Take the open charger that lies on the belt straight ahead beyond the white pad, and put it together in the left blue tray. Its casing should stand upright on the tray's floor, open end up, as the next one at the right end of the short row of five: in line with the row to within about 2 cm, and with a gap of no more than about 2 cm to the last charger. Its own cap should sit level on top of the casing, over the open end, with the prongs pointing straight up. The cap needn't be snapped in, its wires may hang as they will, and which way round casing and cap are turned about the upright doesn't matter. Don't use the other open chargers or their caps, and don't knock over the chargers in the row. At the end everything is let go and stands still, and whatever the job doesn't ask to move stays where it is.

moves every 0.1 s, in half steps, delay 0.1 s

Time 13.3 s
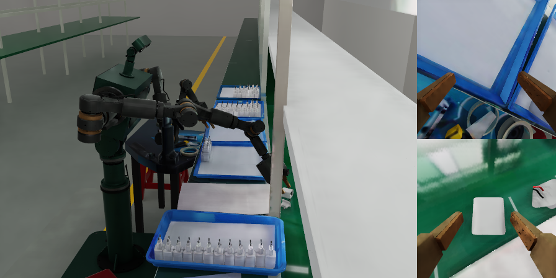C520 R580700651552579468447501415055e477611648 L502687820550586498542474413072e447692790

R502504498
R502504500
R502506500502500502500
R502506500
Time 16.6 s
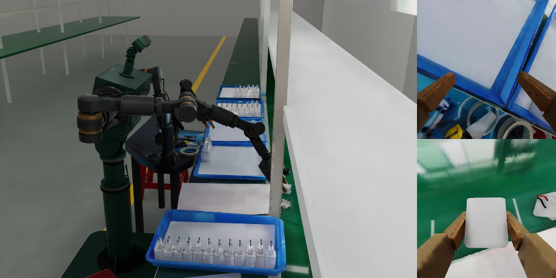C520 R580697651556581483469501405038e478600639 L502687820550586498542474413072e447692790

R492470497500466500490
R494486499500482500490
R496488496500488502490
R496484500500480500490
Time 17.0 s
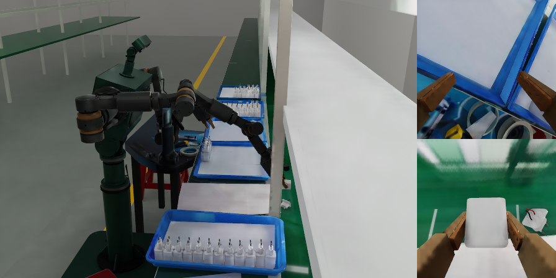C520 R579693652557582493488500401038e478592631 L502687820550586498542474413072e447692790

R498490500502488500490
R500498496
hold
hold
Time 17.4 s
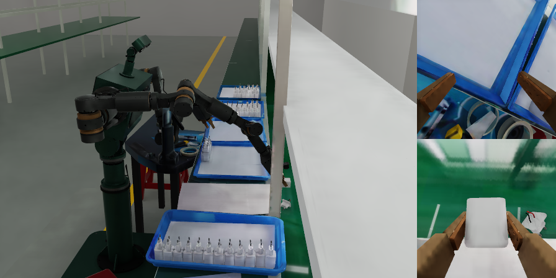C520 R579692651558582497493501400038e478590628 L502687820550586498542474413072e447692790

hold
R500498500498498498490e498498502
R500498500493494495490e498494504
R500498498491488491490e497488506
R498498498487480487490e493482509
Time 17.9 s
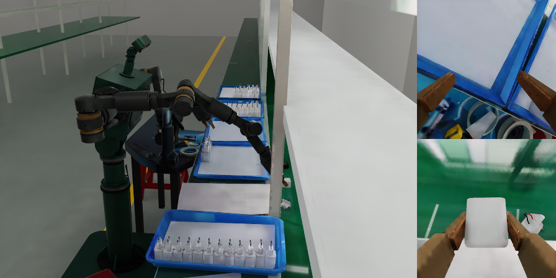C520 R579691650561579496497498400038e477588628 L502687820550586498542474413072e447692790

R492496499484474484490e491476509
R483498506484468484490e489472511
R469502509484462486490e487470511
R453506511487458489490e485468512
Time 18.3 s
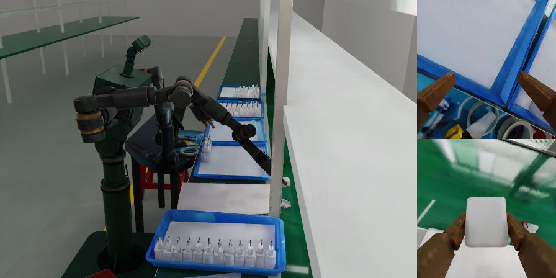C520 R577691651570572502517486402038e475584630 L502687820550586498542474413072e447692790

R433512509487456495490e485468510
R416516507492456501490e483468514
R400520505495456507490e481468514
R385522501497458512490e481470512
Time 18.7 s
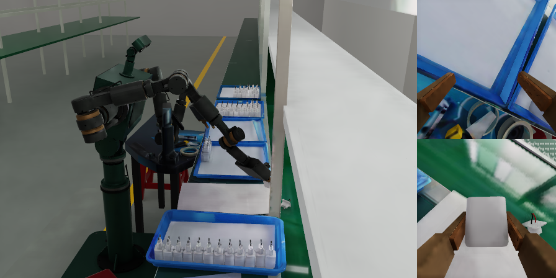C520 R558694654566571524552479417039e471576633 L502687820550586498542474413072e447692790

R370522492500462518490e483472512
R368516486504468520490e483474510
R373510482504474522490e485476510
R383504481504478522490e485480508
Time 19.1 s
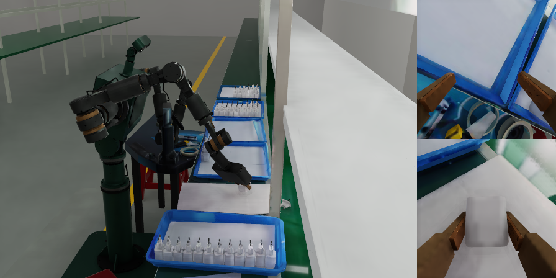C520 R530698653547578541574490433039e468571635 L502687820550586498542474413072e447692790

R402498485504484520490e487482506
R424498486504490516490e490486505
R457498493503494508490e494492503
R483500496e498496502
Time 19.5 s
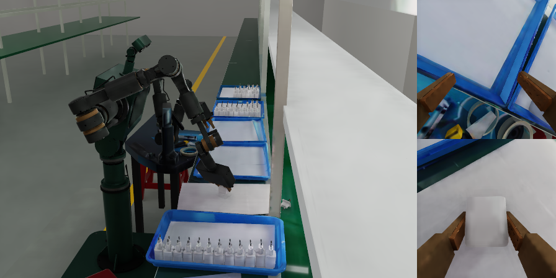C520 R515698650535581547580501439039e466568636 L502687820550586498542474413072e447692790

R494500499
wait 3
R498502500
R500504500
R500506500
R500506500
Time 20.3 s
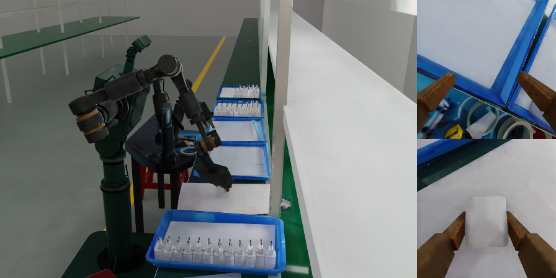C520 R514698650534581547580501440039e466568636 L502687820550586498542474413072e447692790

R500506500
R500506500
R500506500
R500506500
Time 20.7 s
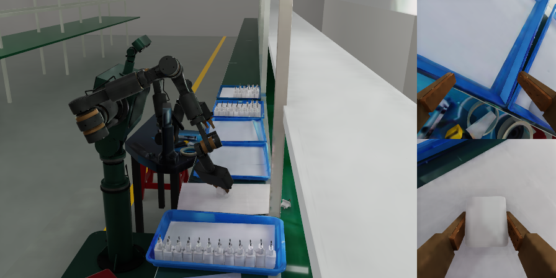C520 R514699650534581547580501440039e467569636 L502687820550586498542474413072e447692790

R500506500
R500506500
R498506500
R500504500
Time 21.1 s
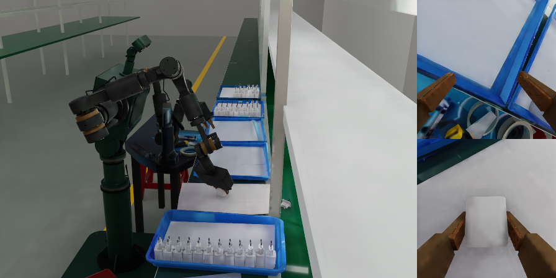C520 R514700650534581547580501440039e467570636 L502687820550586498542474413072e447692790

hold
hold
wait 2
R500500500500500500517
R500502500500502500517
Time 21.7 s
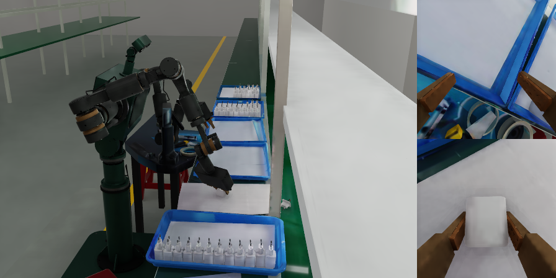C520 R514701650534582547580501440044e467570636 L502687820550586498542474413072e447692790

R500500500500500500511
hold
hold
hold
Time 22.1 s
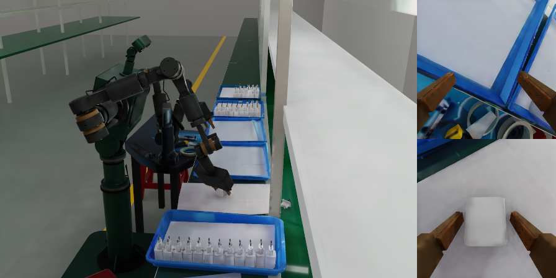C520 R514701650534582547580501440055e467570638 L502687820550586498542474413072e447692790

R500502500492500505500
R500502500487500509500
R500500504477500515500
R502500504472498519500
R502498504470496521500
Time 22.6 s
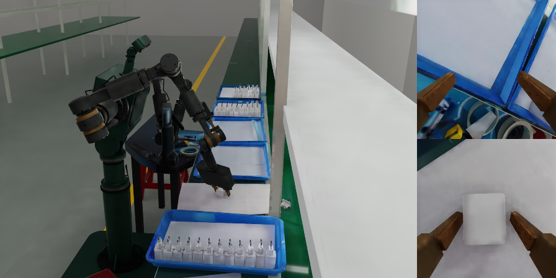C520 R514702650524591534579502439055e463571650 L502687820550586498542474413072e447692790

R500498504470498521500
R503500506470498519500
R502502502470498519500
R502502502468496520500
